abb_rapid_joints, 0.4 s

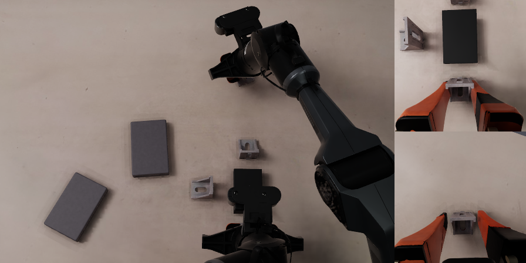R joints 21 147 -125 2 53 -4, 545 -91 28, 33 13 -94, 37 -93 0, 51. L joints -73 123 -83 22 49 -81, 209 -87 25, 34 -1 -94, -4 -100 0, 34. Camera 60 5 899, 37 0 -93, -1 -100 0
T_ROB_R: MoveAbsJ [20.5,146.7,-124.7,2.1,52.6,-3.9], vmax, fine, tool0;
T_ROB_R: g_MoveTo 51.4;
T_ROB_L: MoveAbsJ [-72.7,122.8,-83.0,22.1,49.3,-81.0], vmax, fine, tool0;
T_ROB_L: g_MoveTo 34.4;

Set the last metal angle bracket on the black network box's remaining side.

T_ROB_R: MoveAbsJ [21.0,146.6,-124.3,1.4,52.5,-3.4], vmax, fine, tool0;
T_ROB_R: g_MoveTo 0.0;
T_ROB_L: MoveAbsJ [-72.7,122.8,-82.8,21.8,49.4,-80.7], vmax, fine, tool0;
T_ROB_L: g_MoveTo 0.0;
